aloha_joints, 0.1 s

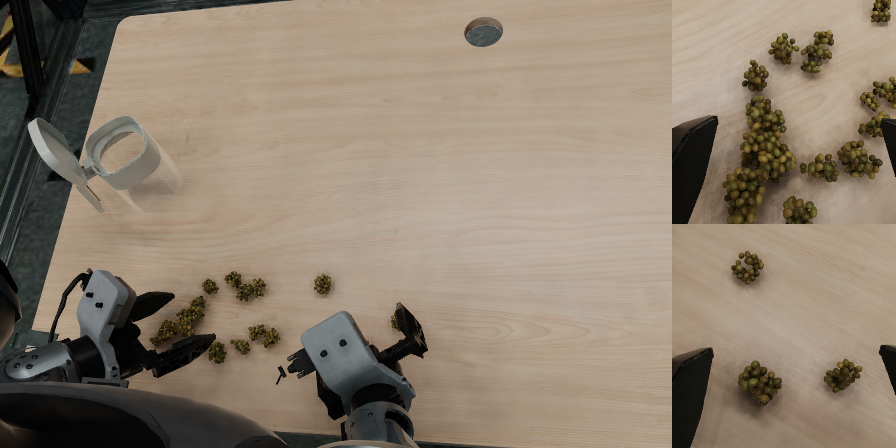R joints -10 -19 57 17 11 -2 -27, 197 -41 37, 78 30 -55, 47 -86 20, 82. L joints -2 45 -32 26 -40 -17 -28, 198 166 37, 59 -56 -57, -56 -80 20, 82. Camera 8 -195 718, 40 26 -88, 13 -96 -23
[-0.030, 0.794, -0.550, 0.454, -0.697, -0.289, -0.495, 1.00, -0.174, -0.332, 0.987, 0.295, 0.200, -0.040, -0.474, 1.00]

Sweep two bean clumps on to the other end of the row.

[-0.015, 0.785, -0.544, 0.331, -0.639, -0.251, -0.250, 1.00, -0.218, -0.262, 0.984, 0.512, 0.186, -0.173, -0.446, 1.00]
